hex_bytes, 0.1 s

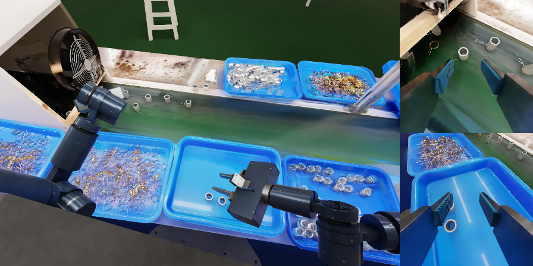R 67 583 185, -66 64 38, 50 0 86, 42. L -378 612 538, -27 77 58, 91 0 42, 43. Base. Head 14 57. Camera 676, 1 85 53, 100 -1 0

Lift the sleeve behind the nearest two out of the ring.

8008008008008008008A880F7EF8367E882080C862800800800800800
